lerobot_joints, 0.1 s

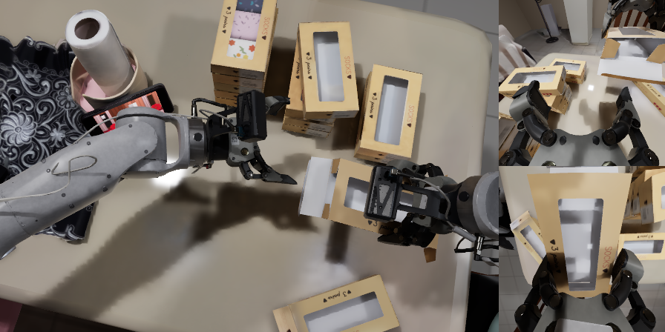R joints 58 -74 -88 -108 -10 -29 -20, 386 -169 196, 4 51 -86, 100 -1 4, 110. L joints 42 -52 -26 -86 51 -30 7, 457 -10 185, 29 -94 -19, -96 -28 -8, 121. Camera 227 14 884, 24 5 -97, 22 -98 0
{"right_j1.pos": 58.1, "right_j2.pos": -73.5, "right_j3.pos": -88.4, "right_j4.pos": -108.0, "right_j5.pos": -9.5, "right_j6.pos": -29.3, "right_j7.pos": -19.9, "right_grip.pos": 91, "left_j1.pos": 42.2, "left_j2.pos": -52.0, "left_j3.pos": -26.3, "left_j4.pos": -85.7, "left_j5.pos": 50.8, "left_j6.pos": -29.6, "left_j7.pos": 7.1, "left_grip.pos": 100}

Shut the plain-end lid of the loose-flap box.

{"right_j1.pos": 58.1, "right_j2.pos": -73.5, "right_j3.pos": -88.4, "right_j4.pos": -108.0, "right_j5.pos": -9.5, "right_j6.pos": -29.3, "right_j7.pos": -19.9, "right_grip.pos": 87, "left_j1.pos": 41.9, "left_j2.pos": -55.1, "left_j3.pos": -25.8, "left_j4.pos": -85.4, "left_j5.pos": 50.6, "left_j6.pos": -27.9, "left_j7.pos": 4.9, "left_grip.pos": 100}
